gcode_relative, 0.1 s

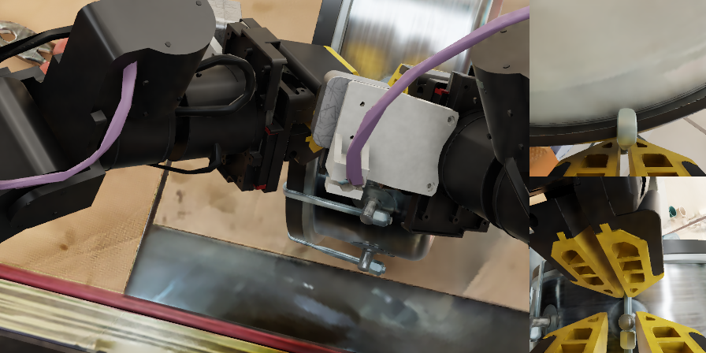R 256 -116 343, 55 53 -64, 81 -17 56, 19. L 271 -84 336, 39 -81 -43, 60 -13 79, 5. Camera -60 -81 1035, 36 6 -93, 11 -99 -2

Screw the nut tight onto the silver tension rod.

T1 G91 G1 X-0.1 Y0.0 Z-0.1 A-1.4 B-4.0 C0.5 S17.1
T2 G91 G1 X-0.5 Y0.1 Z-0.3 A0.0 B0.0 C0.0 S0.0
